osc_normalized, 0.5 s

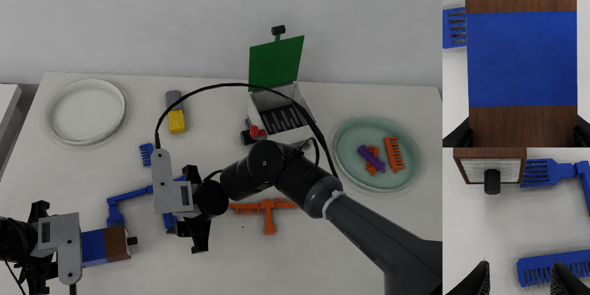R 290 131 83, -5 60 -80, 97 22 11, 41. L 220 311 70, 13 -22 -97, -96 -29 -6, 52. Camera 89 31 688, 50 4 -86, 7 -100 0

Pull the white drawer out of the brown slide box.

[0.003, 0.001, 0.003, 0.005, 0.001, -0.003, 0.10, 0.000, 0.005, 0.000, 0.009, 0.003, -0.005, 0.76]
